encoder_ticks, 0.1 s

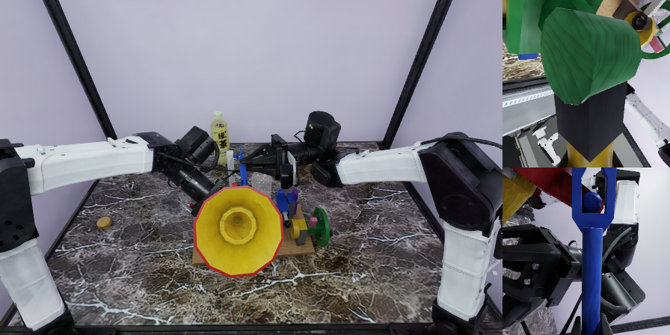R joints 39 111 72 44 -72 -73, 280 10 275, -32 95 4, 22 3 98, 13. L joints -43 102 82 -47 51 -80, 201 34 178, -36 -73 -58, 57 -66 49, 29. Camera -171 -6 653, 76 1 -65, 0 -100 -1
2492,3311,2873,2551,1232,1221,13,1561,3214,2976,1514,2627,1136,29

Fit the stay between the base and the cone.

2494,3314,2873,2554,1239,1224,0,1565,3220,2983,1510,2640,1138,16
